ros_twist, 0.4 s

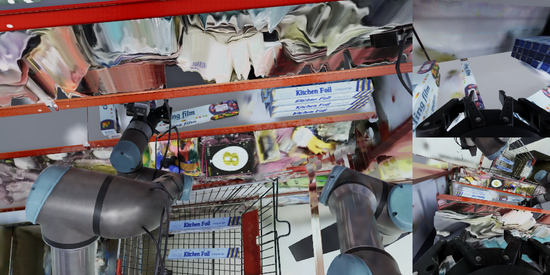R 321 -391 543, 53 -2 -85, 14 99 7, 87. L 640 52 57, 65 -53 -55, -63 -78 0, 62. Camera 58 162 1226, 32 -16 -94, -45 -89 0

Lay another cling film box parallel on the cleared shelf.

right_twist: {linear: {x: 0.000, y: 0.000, z: 0.000}, angular: {x: 0.00, y: 0.00, z: 0.00}}
right_gripper: {position: 0.087}
left_twist: {linear: {x: -0.029, y: -0.024, z: -0.002}, angular: {x: -0.01, y: 0.00, z: -0.41}}
left_gripper: {position: 0.062}
